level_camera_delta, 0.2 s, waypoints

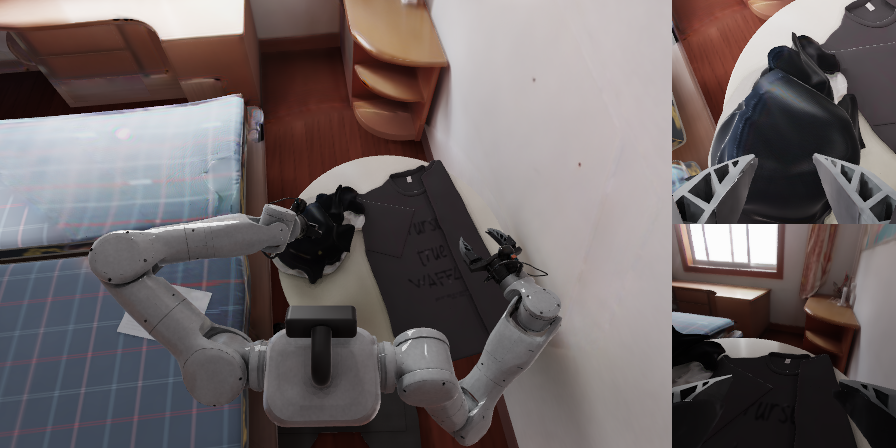R 389 948 442, -33 26 91, 94 -3 35, 79. L -103 990 503, 19 86 47, 93 0 -37, 43. Camera 1200, -1 89 46, 100 1 0

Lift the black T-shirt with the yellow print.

L505512508500500500500
